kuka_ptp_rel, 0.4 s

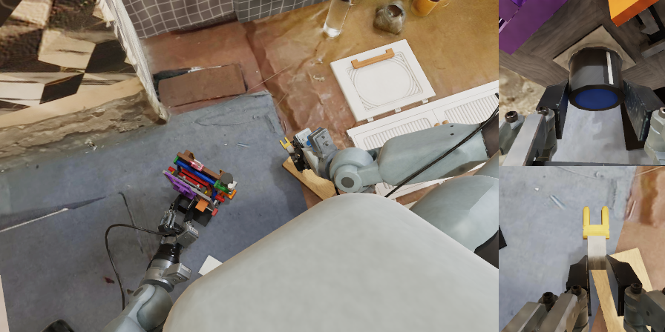R joints -42 19 -50 116 84 -2 41, 331 -269 171, 52 5 -85, 7 -100 -2, 16. L joints 57 -41 39 -92 12 -4 -22, 369 64 160, 70 -60 -38, -66 -34 -67, 43. Camera 98 18 1202, 25 -15 -96, -52 -85 0

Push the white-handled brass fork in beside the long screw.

R: PTP_REL {A1 -3.12, A2 2.06, A3 1.25, A4 3.16, A5 -6.53, A6 -3.41, A7 1.08}
R: GRIP(0.0)
L: GRIP(29.5)
